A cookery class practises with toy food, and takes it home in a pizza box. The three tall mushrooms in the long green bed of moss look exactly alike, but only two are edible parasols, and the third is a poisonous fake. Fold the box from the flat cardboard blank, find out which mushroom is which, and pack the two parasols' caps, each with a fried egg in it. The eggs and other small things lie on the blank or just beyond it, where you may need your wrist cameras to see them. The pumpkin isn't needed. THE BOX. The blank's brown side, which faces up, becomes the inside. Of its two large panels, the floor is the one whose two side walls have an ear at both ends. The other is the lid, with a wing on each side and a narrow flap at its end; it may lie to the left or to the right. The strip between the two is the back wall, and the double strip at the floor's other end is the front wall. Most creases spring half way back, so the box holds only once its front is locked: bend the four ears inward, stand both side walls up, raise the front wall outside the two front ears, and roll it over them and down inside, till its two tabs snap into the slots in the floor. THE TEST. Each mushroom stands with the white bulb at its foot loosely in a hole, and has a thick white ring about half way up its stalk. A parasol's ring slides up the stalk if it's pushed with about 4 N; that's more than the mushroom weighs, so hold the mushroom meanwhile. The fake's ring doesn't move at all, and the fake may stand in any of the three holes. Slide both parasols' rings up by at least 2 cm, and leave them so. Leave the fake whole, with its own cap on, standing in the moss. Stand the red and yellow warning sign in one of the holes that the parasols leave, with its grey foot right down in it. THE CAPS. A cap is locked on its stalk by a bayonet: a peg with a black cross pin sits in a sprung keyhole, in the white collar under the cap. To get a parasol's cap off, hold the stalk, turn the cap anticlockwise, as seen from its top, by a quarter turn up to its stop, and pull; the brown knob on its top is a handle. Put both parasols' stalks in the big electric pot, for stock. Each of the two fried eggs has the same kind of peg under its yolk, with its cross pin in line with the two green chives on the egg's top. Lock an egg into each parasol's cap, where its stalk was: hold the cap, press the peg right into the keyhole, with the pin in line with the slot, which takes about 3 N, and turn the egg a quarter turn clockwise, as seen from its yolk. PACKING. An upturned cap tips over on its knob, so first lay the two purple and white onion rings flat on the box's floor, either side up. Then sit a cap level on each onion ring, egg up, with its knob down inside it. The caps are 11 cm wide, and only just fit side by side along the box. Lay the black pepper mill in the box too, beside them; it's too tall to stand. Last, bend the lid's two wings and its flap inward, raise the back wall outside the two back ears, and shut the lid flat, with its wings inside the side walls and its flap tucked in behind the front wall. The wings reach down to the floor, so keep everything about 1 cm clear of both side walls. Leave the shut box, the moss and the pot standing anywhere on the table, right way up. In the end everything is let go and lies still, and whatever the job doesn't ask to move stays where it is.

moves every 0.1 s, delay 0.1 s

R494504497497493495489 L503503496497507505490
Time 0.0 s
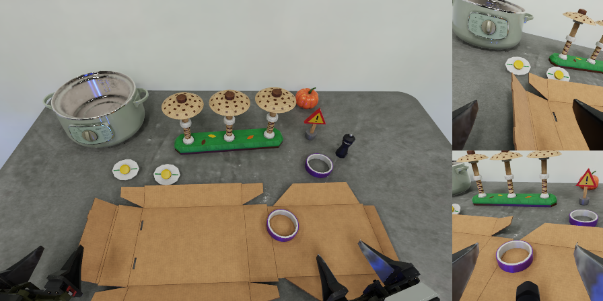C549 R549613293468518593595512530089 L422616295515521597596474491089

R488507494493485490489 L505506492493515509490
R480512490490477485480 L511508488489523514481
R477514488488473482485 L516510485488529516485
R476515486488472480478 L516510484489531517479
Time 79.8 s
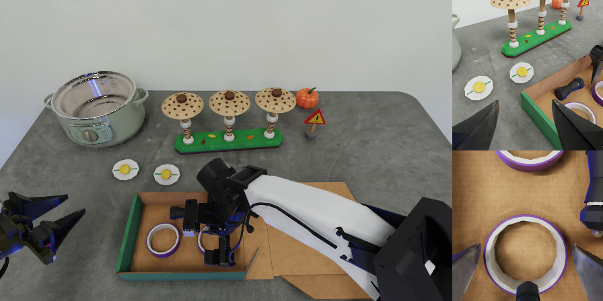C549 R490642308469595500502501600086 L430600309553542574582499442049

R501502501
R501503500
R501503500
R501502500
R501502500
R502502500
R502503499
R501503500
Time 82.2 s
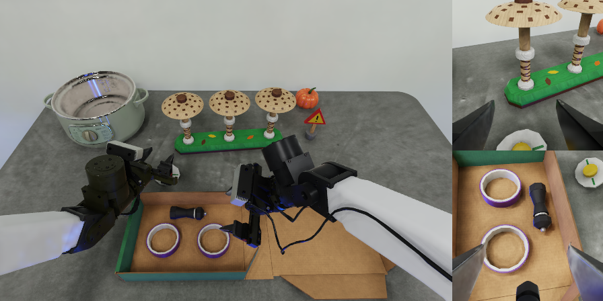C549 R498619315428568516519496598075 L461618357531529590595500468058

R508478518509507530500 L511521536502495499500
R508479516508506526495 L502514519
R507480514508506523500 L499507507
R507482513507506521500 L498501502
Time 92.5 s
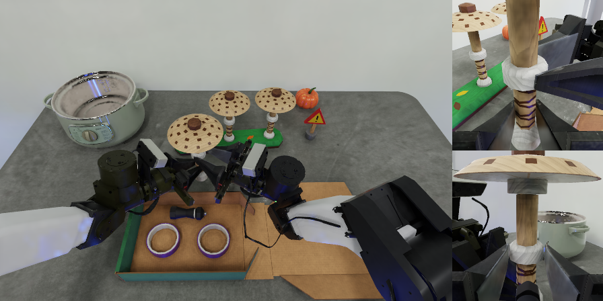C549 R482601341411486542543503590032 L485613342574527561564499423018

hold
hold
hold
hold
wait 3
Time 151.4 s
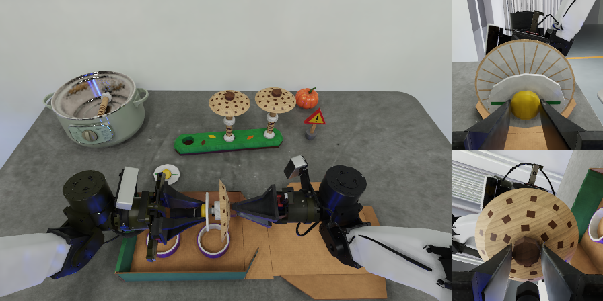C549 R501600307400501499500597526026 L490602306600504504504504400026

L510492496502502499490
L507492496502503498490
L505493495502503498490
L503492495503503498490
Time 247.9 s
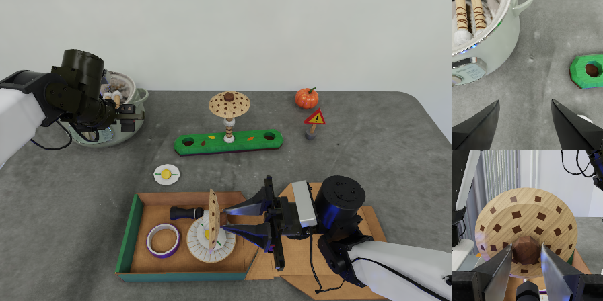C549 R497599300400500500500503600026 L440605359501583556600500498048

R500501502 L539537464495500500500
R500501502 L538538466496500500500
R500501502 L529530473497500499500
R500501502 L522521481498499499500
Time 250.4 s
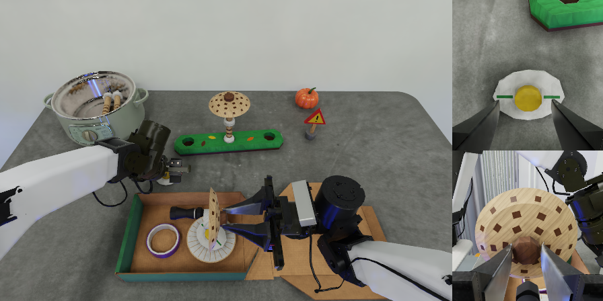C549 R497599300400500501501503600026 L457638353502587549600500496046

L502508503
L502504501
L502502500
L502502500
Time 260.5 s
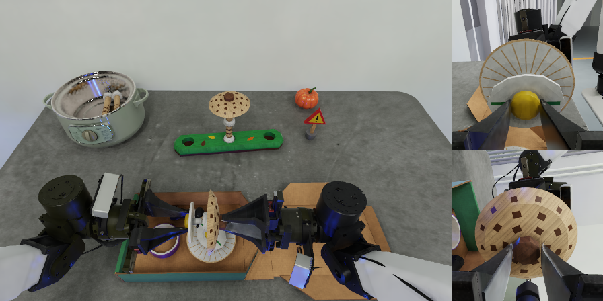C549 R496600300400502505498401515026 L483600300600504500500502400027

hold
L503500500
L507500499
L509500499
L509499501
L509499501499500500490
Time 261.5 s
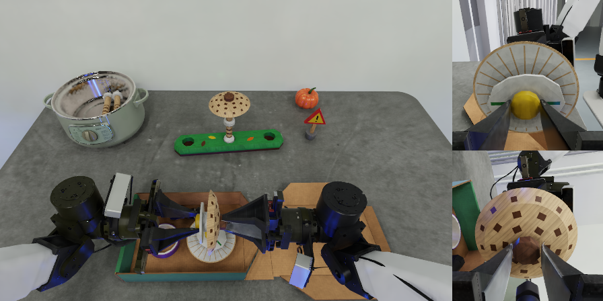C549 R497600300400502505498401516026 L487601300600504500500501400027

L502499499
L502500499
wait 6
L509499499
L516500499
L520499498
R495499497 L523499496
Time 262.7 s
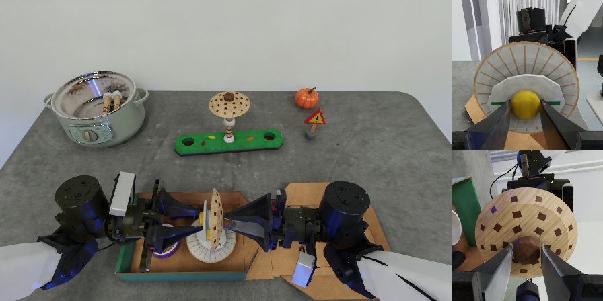C549 R499601301400503508499401516026 L490601302600504502502500400027

R493498494500497500490 L519499494
R491498491501495500490 L515499492500503500490
R489497488496493501490 L513499490506505500490
R489497487491492501490 L512499489511505500490
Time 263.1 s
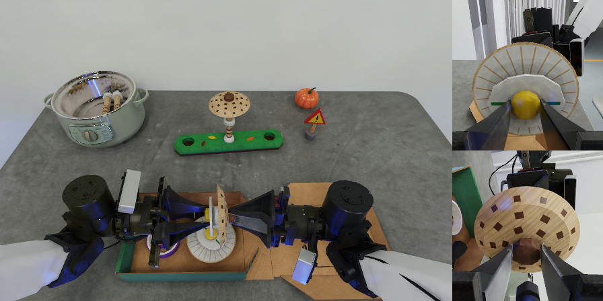C549 R500601304401503512499402517025 L491601303600504505505501400026

R489497487481492502490 L512499488521505500490
R489497486474492502490 L512499488528506500490
R489497486469491503490 L512499487533506500490
R489497486467491503490 L512499487534506500490
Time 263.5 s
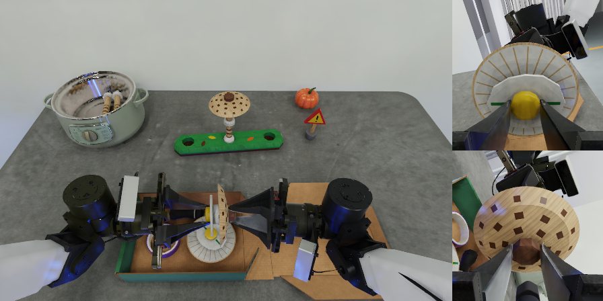C549 R500601304401504512501410544025 L491601304600504506505528404026

R489497486466491503490 L512498487535506500490
R490497486466491503490 L512498486536507500490
R489497486469491502490 L512499486533507500490
R489498486472492502490 L511499485530507500490
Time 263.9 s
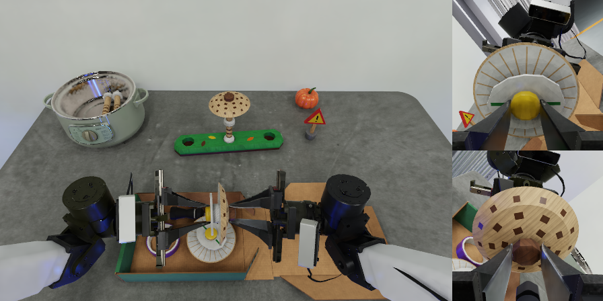C549 R500601304401505509504435576025 L492601305600503507503564423026

R489497485483492502490 L511499485519507499490
R489497486491492502490 L512498485511506499490
R489497487493493501490 L501498486508506499490
R489497487494493501490 L490498487507506500490
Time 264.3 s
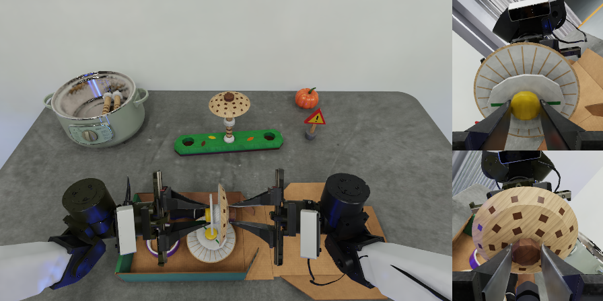C549 R499601303400504508504443582025 L491601304600503507503571430026

R490498488495494501490 L483499488507506500490
R494499491495495500490 L479500491505505500490
R499500495495497500490 L484502495504503500490
R502501499495499500490 L490502497504502500490
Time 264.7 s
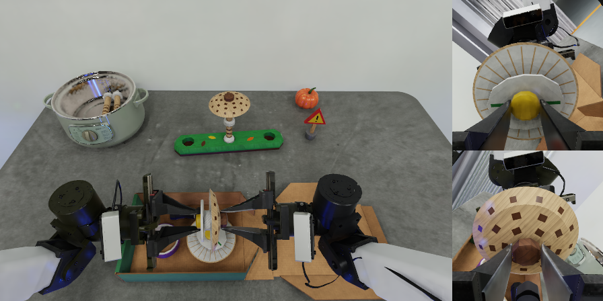C549 R495600300400503501499444583026 L487600300600502502500573432026

R504501500496499500490 L493502499504501500490
R504501501496500500490 L493502500504501500490
R505501501496500500490 L493502500503501500490
R505501501496500500490 L493502500
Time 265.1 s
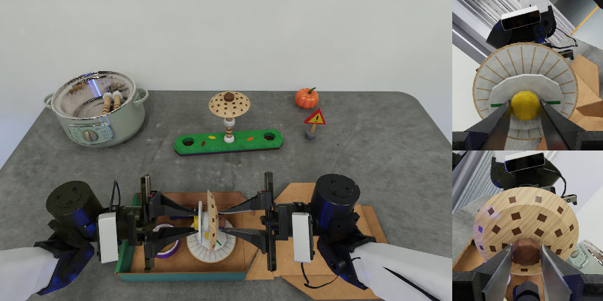C549 R495600299400503501499444583026 L487600300600502501500574433026

R504501501496500500490 L493502500
R504501501497500500490 L493502500
R505501502497500500490 L493502500
R505501502497500500490 L493502500
R505501501497500500490 L494502500
R505501502497501500490 L494502501
R505501502496501500490 L494502501
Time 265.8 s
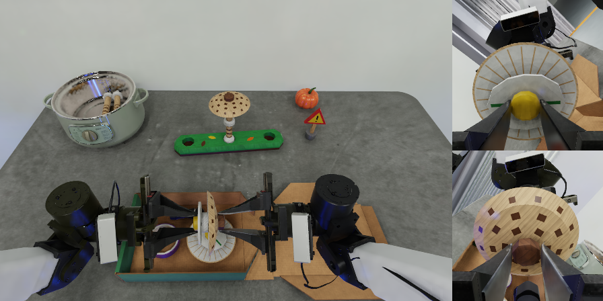C549 R495600299400503500498444583026 L487600300600501501499575433026

R505501502496501500490 L495501501
R506501503497501500490 L495501501
R506501503497501500490 L495501501
R505501503497501499490 L495501502
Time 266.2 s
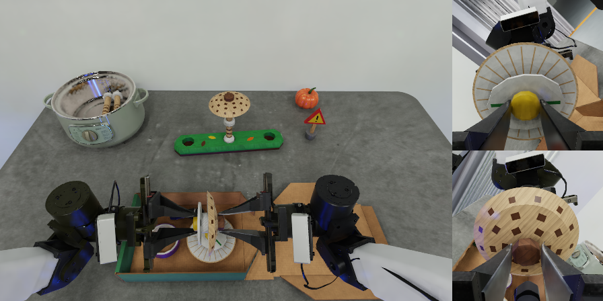C549 R495600299400503500498444583026 L487600300600501500499575434026

R506501503497501499490 L495501501
R506501503496501500490 L495502501
R506502503497501500490 L495502501
R506501503497501500490 L495502501
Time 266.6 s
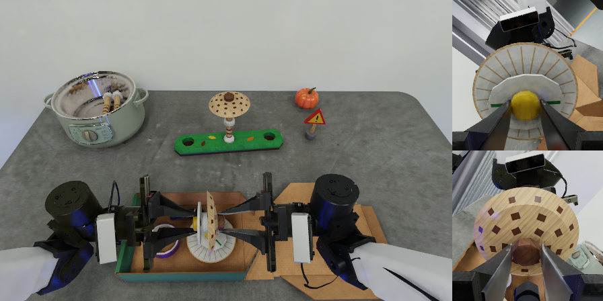C549 R495600299400503500498444583026 L487600300600501500499575434026

R506501503497501500490 L495502502
R506501503497501500490 L495502502
R506501503497501500521 L495502502
R506501503497501500521 L495502502
R505501503497501500517 L496501501
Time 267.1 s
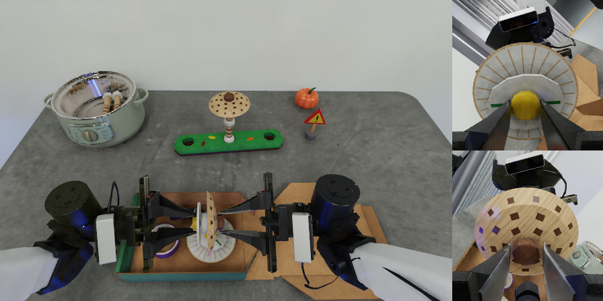C549 R497600300400503501499446584043 L485600301600502501500576435026

L501499499
R500502501
R500502501
R500502501
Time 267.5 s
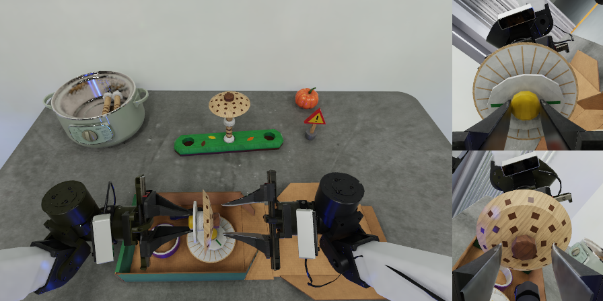C549 R497599300400503500499447585045 L485600301600502501500576436026

R516502502500505499500
R533502503500510499500
R540504514497516500500 L504502510492497502490
R539508524494520502500 L507504520484493504490
R539512539490527504500 L509509530476488507490
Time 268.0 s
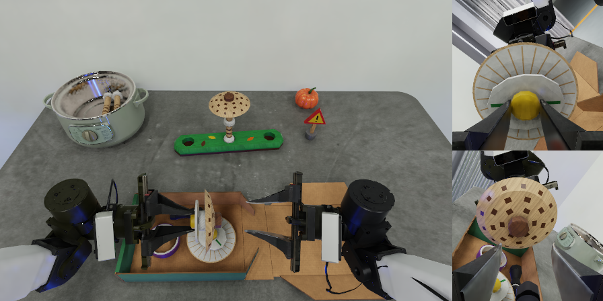C549 R508600303401503515511449586045 L486600302600503502499573432026

R540514549488531505500 L510513535471485509490
R541515554487533505500 L508517534469484511490
R542515554486534505500 L507519531469484511490
R543516554486534505500 L504521526470484512490
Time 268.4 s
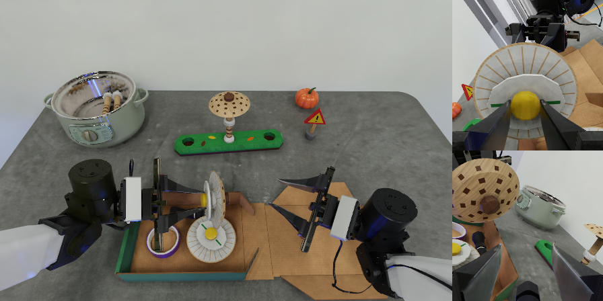C549 R523605320413502549546465582045 L489604314597517516506546411026

R544518554486534505500 L502521523471483512490
R545520553485534505500 L499520518472483513490
R545521552485534505500 L497520515472483514490
R546521551484534505505 L493520510473483516490
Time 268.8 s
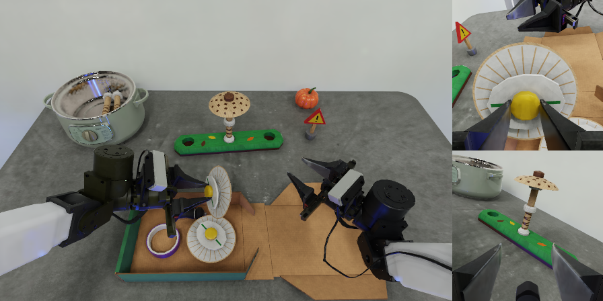C549 R538611340440509580578482560045 L490611322588540525521514403026

R546522550484534505505 L490520506474482517490
R547523549484534504500 L486518500475482518490
R546525548484534504500 L483516497476482519490
R540526544485530504500 L479513492478482520490
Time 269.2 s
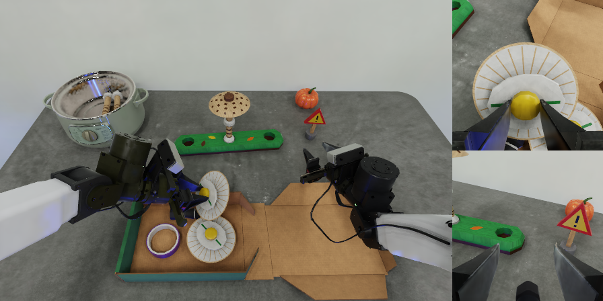C549 R557618363481524595598498520050 L486618324568569525545488411026

R534528541487526503500 L476511488479482521490
R521529533491515501500 L472506484481482523490
R510529527495507499500 L468502482482482524490
R504519514498502499500 L463496478484483526490
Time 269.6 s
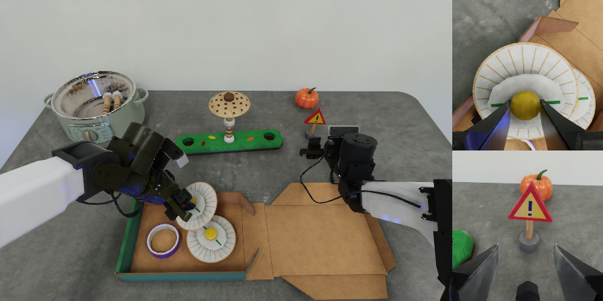C549 R565626377500534594600503499050 L476619318540590517567484428026

R503510504 L460492475485484527490
R502502501 L464492477488487524490
R502502501 L469494480491489520490
R502502501 L481506488495494513490
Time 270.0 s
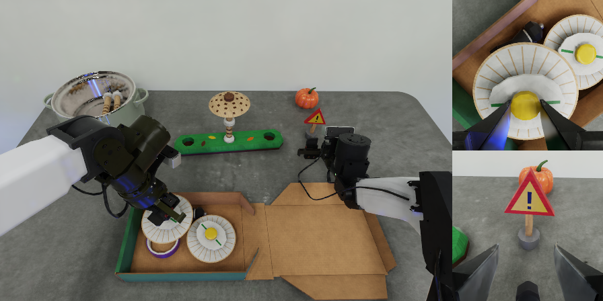C549 R565628379500535594600503499050 L464616310510599507582495442026

R502503500 L490516495498497507490
R502504500 L496514500
R502503500 L499506503
R502503500 L500500503
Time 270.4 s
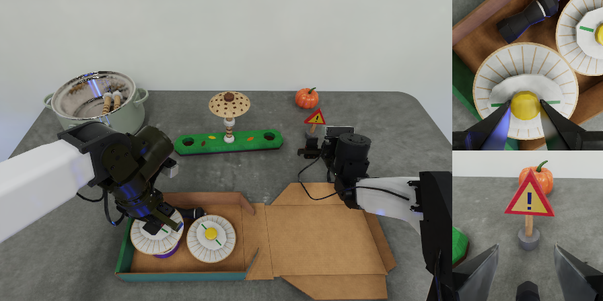C549 R565628379500535594600503499050 L462620308505600504583498445026

R502503500 L499500502
R502503500 L499500502
R502502500 L499500502
R502502501 L499500502
R502503501 L499500502
R502503500 L499500502
R502503500
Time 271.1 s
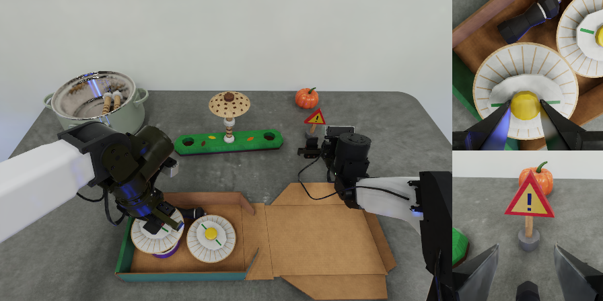C549 R565628379500535594600503499050 L462620309504600504583499445026

R502503500
R502503500
R502503500
R502503500
R502503500
R502503500 L499512498500500501490
R502502501 L497525496499500502490
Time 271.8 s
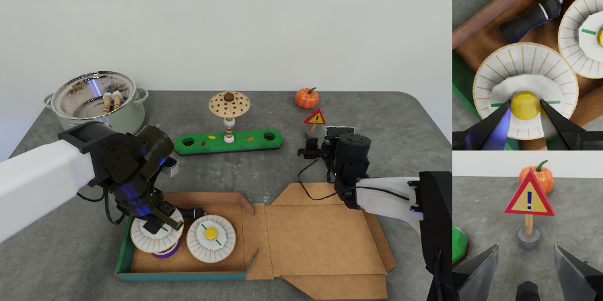C549 R565628378500535594600503499050 L462621309504600505583500445026

R502502501 L497527496
R502502500 L499521499
R502503500 L501516501
R502503500 L500515500
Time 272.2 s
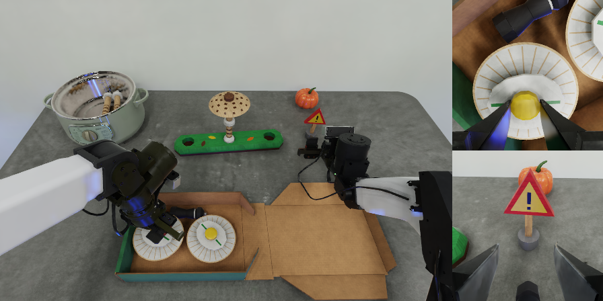C549 R565628379500535594600503498050 L461629308502600504583500444026

R502502500 L500510500
R502502500 L500504500
R502502500 L500501499500500501519
R502502500 L499501499500500501519
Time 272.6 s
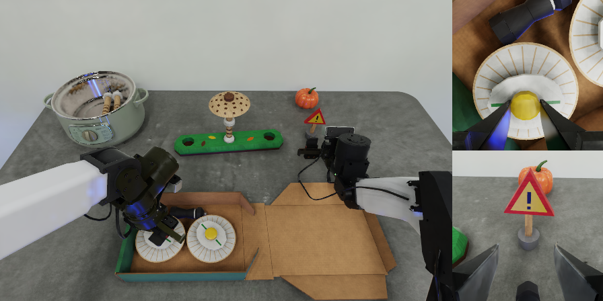C549 R565628379500535594600503498050 L461632308502600504583500444028

R502502500 L499501499500500500516
R501502500 L498501499
L498501499
L498501498
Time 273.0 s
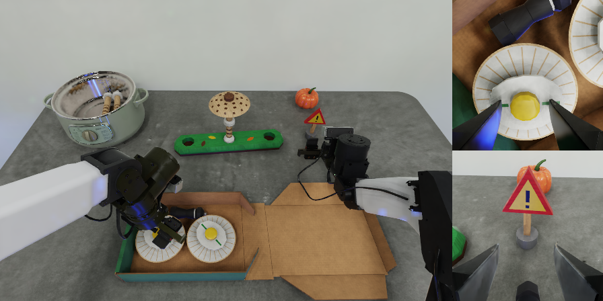C549 R566629378501535594600502498050 L462632308502600505583501444044

L499501498
L499501498
L499501498
L499501499
L499501498
L499501498
L499501498
L499501498
L499501498
L499501498
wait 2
R501506515 L499483499
R501513529 L499465500
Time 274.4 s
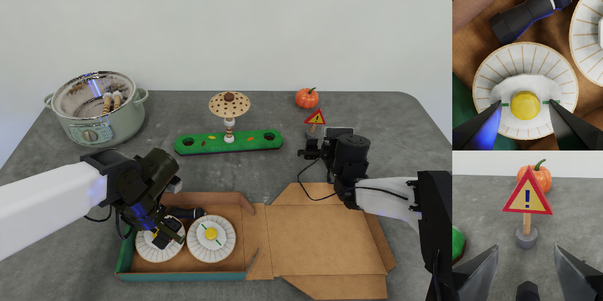C549 R566629381501534594600502498050 L461631308502600505583501444044

R501518534499500500493 L494456500504500497500
R501520533498500500493 L488460498507500495500
R501514525499500500491 L478470499515501489500
R501511517498500500494 L472479501521501485500
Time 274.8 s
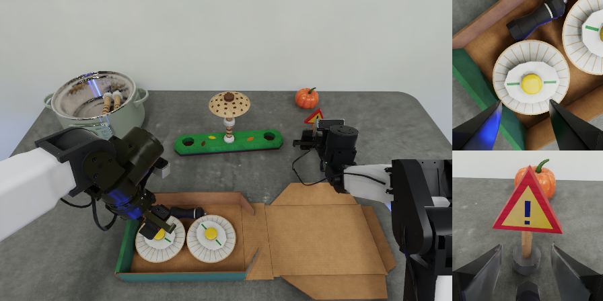C549 R566634392502534594600502498043 L458617308507599513584501445044

R501508513499500500492 L471480505527502481500
R501507512499500500495 L472479510529503480500
R501507506499500500463 L473477509530504479505
R501505501498500500465 L473476509531504479505
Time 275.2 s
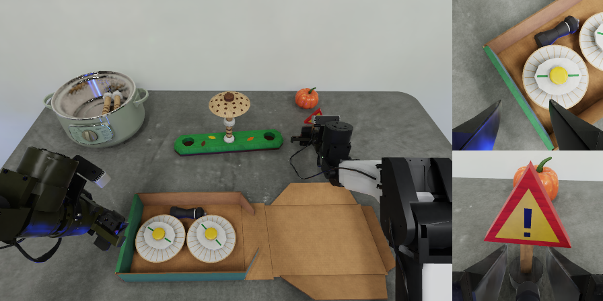C549 R566637398502534594600502498027 L444611307528586542584499446045

R501503500499500500480 L473475508531504480500
R501502500499500500491 L473474507531505481500
R500502500499500500491 L480475505526505485500
R501502499499500500491 L487478503522505488500
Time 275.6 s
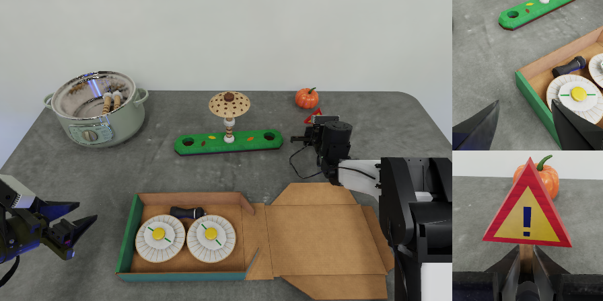C549 R566637398502535594600502498010 L432605309546557568584497446048

R501502499 L495485502513504493500
R501502499 L500490502507503498500
R501502499 L502493501504502500500
R500502499 L502495501503501500500
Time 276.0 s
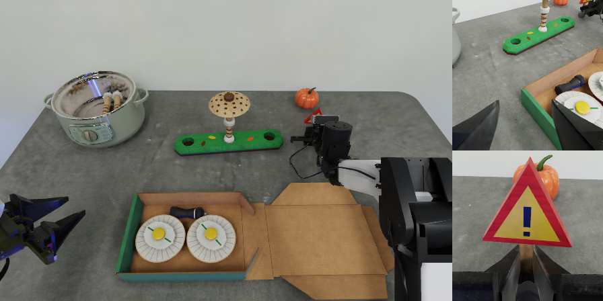C549 R566637398502535594600502498010 L429601309552544573582498443048

R500502500 L502495501
R501502500 L502496500
R500502499 L501496500
R500502499 L501496500
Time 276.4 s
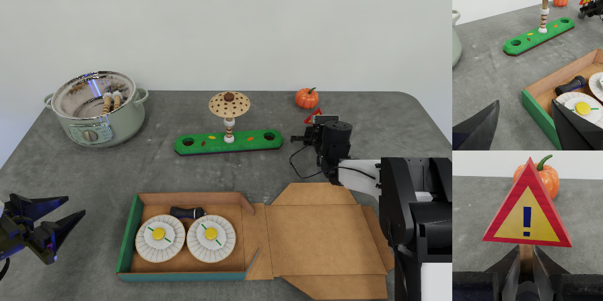C549 R566637398502535594600502498010 L429601309552543574582499443048

R501502499 L501496501
R501502499 L501496501
R500502500 L501496501
R500502500 L501496501
R501502499 L501496501
R501502499 L501497500
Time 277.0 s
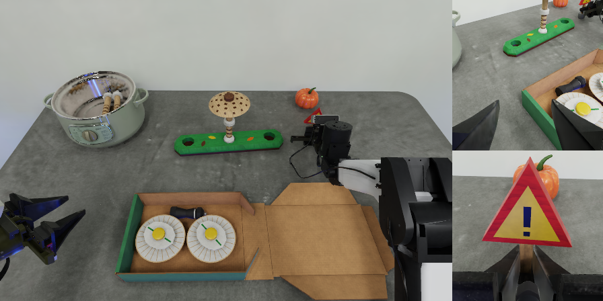C549 R566637398502535594600502498010 L429601309552543574582499443048

R501502499 L501497500
R500502499 L501498500
R500502499
R501502500
hold
R500502499
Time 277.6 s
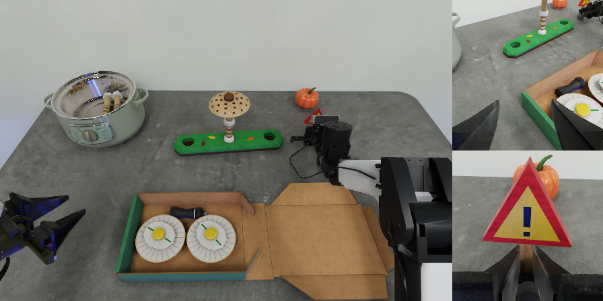C549 R566637398502535594600502498010 L430601309552542574582499442048

R501502499
R500486499
R500471499
R491463496500499500491
R482462494502497500491
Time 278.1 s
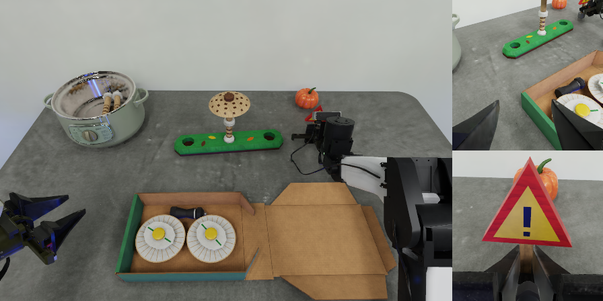C549 R566632397502537593600502498010 L430600309553542574582499442048

R462475485500493500491
R448485478499490500491
R440487474499488500491
R439485474500488500491
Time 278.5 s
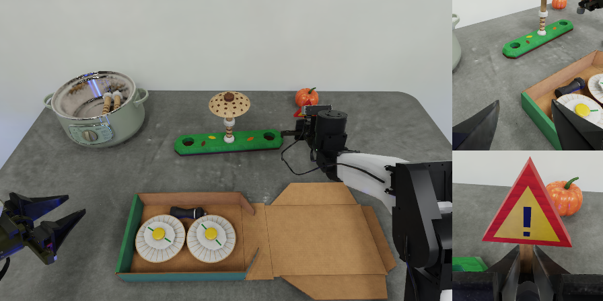C549 R548624389492539592600501509010 L430600309553542574582499442048

R452485480501490501491
R464487485501493501491
R484492493501497500491
R494493498
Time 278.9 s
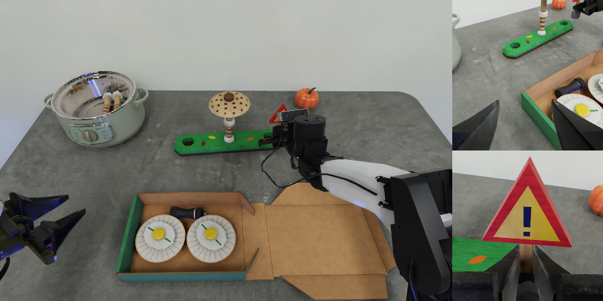C549 R534622382482540590598501519010 L430600309553542574582499442048

R500493501
R501493502
R500493502
R500493501
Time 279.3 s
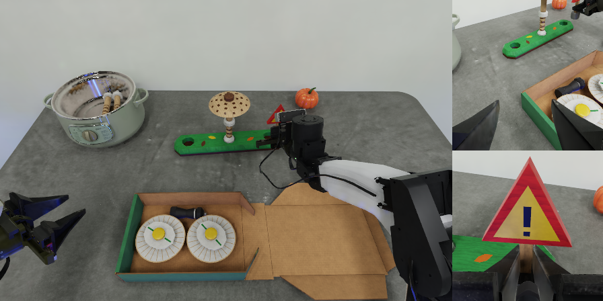C549 R533622382482540590598501519010 L430600309553542574582499442048

R500493501
R500493501
R500493502
R500493502
R500493501
R500494501
R500493501
R500492502
R500492502
R499497513503500501491
